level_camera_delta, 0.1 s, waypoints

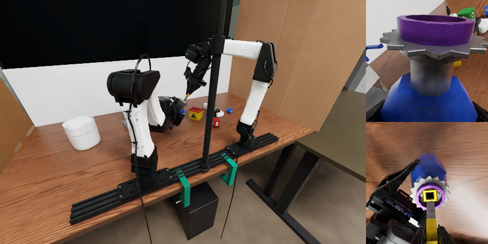R 29 262 734, -42 91 -2, 86 41 30, 8. L -24 371 730, 38 21 90, 81 39 -44, 54. Camera 528, 0 51 86, 100 0 0

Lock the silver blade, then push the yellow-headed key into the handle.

R502496499500501502492 L500500500500501500487
